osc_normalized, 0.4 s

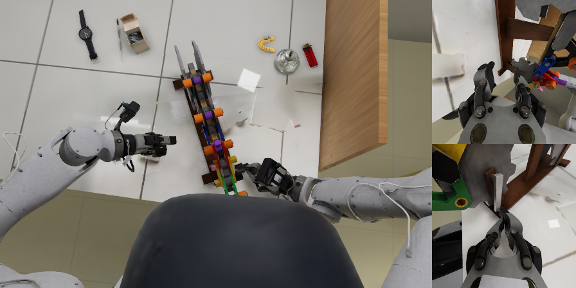R 320 -63 48, 27 88 -39, 94 -32 -8, 0. L 366 172 99, 27 -73 -63, 23 -58 78, 39. Camera 177 14 1030, 21 2 -98, 11 -99 0

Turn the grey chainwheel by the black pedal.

[0.090, 0.039, -0.027, -0.130, -0.454, 0.204, 1.00, 0.000, 0.000, 0.000, 0.000, 0.000, 0.000, 0.34]
